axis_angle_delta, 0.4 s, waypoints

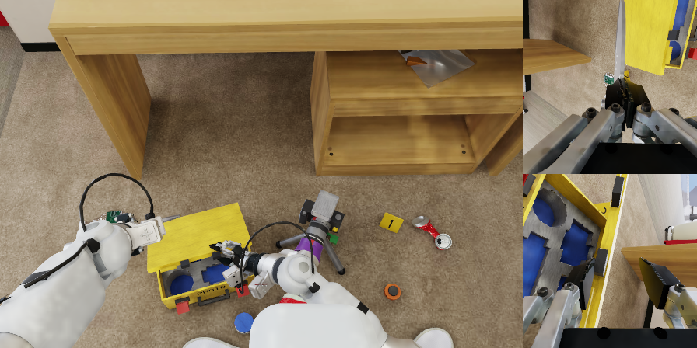R 416 198 301, 39 75 -53, 48 33 81, 47. L 394 350 547, 47 7 -88, -85 -24 -47, 4. Camera -8 50 1581, 47 1 -88, 0 -100 -1

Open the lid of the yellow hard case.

right position: 2.5 -4.5 0.2; rotation: -0.59 -0.80 0.13 4.1; gripper: 4.6
left position: 0.0 0.0 0.0; rotation: -0.06 -0.93 0.37 0.4; gripper: 0.0
